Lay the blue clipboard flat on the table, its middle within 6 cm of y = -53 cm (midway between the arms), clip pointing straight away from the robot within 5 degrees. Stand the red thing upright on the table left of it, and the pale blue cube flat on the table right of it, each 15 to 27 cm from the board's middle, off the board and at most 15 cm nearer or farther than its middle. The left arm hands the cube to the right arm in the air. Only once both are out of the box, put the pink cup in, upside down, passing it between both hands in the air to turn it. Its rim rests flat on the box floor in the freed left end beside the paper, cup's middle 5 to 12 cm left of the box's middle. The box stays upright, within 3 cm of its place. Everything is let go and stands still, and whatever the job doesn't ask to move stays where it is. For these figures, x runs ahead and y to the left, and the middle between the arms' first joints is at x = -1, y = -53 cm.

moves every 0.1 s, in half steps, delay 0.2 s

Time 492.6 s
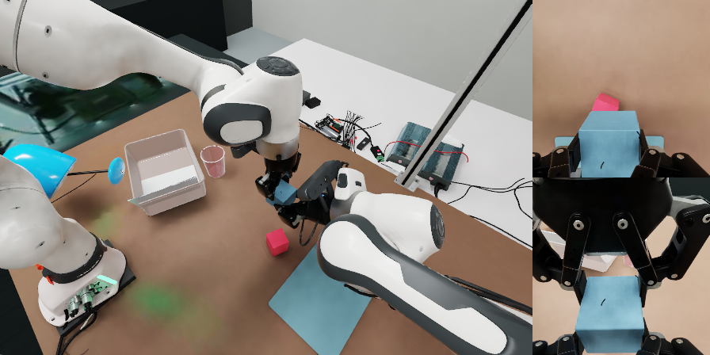C551 R513643345439558554566500575056e589574205 L510638348501600500567500574056e399530319

hold
L498504500500498502520
L498504500500498502520
L498504500500498502520
L498502500500498502516
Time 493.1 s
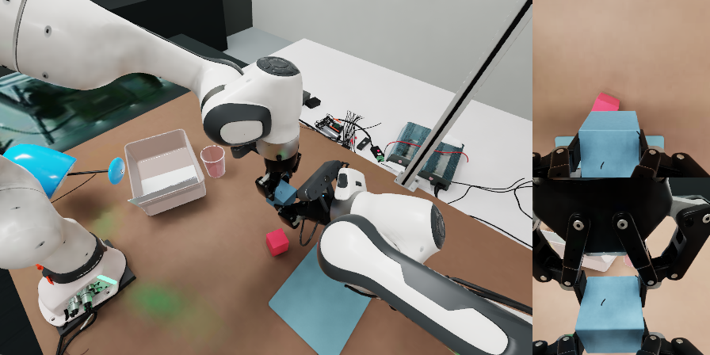C551 R513643345439558554566500575056e589574205 L510638348501600500567500574058e399530319

R500510498 L503496505
R498518498 L504492509
R498520498 L504492509
R498518498 L504492509
R498516500 L504492509
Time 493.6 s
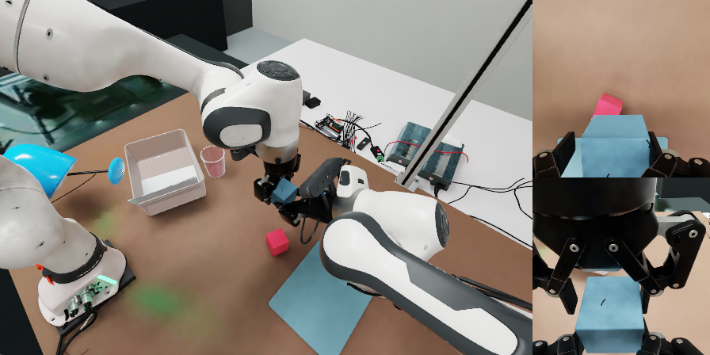C551 R513641345438557554566500575056e590574205 L509640347500600500567501574076e399530319

R498510502 L504494507
R499506506 L501496506
R497502507
R511504493 L490490510
R523508483 L482478518
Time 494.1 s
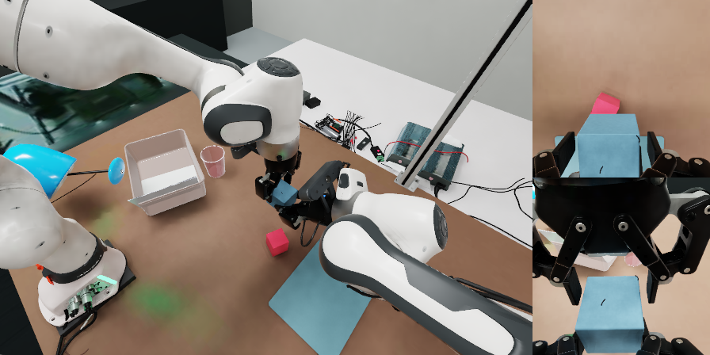C551 R514643345439558554566501575056e590574205 L510639348500600500566500575076e399530319

R543516464 L466472532500506500500
R560520448 L452466543500512498500
R567520434 L440470552500524498500
R569520425 L432478554499532496500
R567520422 L427494551499540494500
